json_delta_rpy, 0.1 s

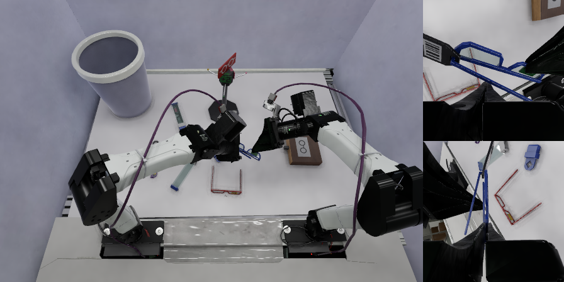R 235 -103 182, 7 87 -49, 46 -47 -76, 3. L 217 -48 160, 40 -48 -78, -21 -88 43, 0. Camera -112 42 851, 49 0 -87, -1 -100 0

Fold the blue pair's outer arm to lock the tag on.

{"right": {"grip": 0.00}, "left": {"position": {"x": -0.8, "y": 1.3, "z": 1.3}, "rotation": {"roll": 0.0, "pitch": 0.2, "yaw": 0.3}}}
